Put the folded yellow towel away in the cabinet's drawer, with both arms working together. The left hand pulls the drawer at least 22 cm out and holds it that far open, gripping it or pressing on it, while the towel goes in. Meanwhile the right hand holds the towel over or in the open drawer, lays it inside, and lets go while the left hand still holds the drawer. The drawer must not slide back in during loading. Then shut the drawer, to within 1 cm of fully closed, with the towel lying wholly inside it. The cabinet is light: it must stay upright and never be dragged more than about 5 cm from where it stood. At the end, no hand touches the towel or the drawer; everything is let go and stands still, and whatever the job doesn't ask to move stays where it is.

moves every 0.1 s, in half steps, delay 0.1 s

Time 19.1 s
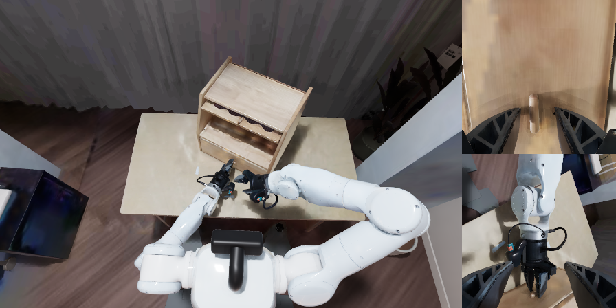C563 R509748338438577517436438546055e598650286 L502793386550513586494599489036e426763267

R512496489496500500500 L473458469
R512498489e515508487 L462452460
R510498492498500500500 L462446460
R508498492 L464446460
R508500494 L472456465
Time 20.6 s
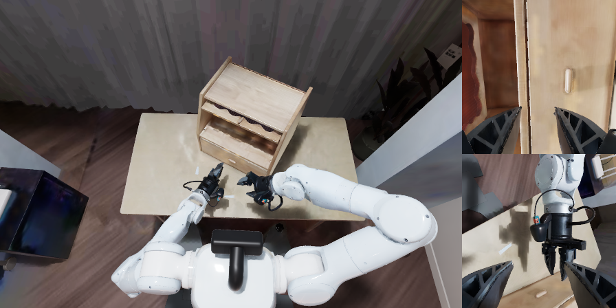C563 R512747335438577514435440546055e601650281 L490777374550512586494599489036e412755255

hold
hold
hold
hold
hold
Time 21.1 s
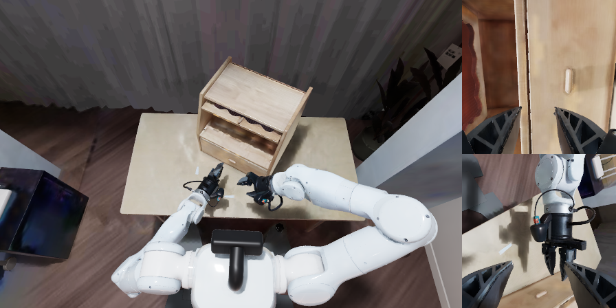C563 R512747335438578514435440546055e601650281 L490777374550512586494599489036e412755255

done
